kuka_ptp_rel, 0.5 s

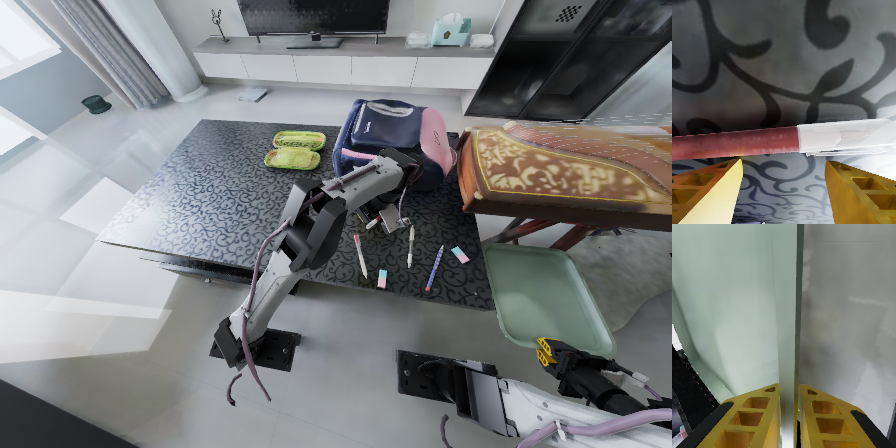R joints -91 117 49 -26 -38 -3, 99 -504 -58, 63 5 -77, -78 1 -63, 9. L joints -38 147 131 -72 -14 101, 421 -47 14, 18 19 -97, -66 75 2, 54. Camera 62 -8 551, 48 13 -87, 14 -99 -7

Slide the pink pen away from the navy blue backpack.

R: PTP_REL {A1 0.13, A2 -9.11, A3 -16.16, A4 8.00, A5 0.08, A6 -0.46}
R: GRIP(0.0)
L: PTP_REL {A1 -6.87, A2 -4.28, A3 -7.81, A4 3.23, A5 -0.22, A6 -0.23}
L: GRIP(52.8)
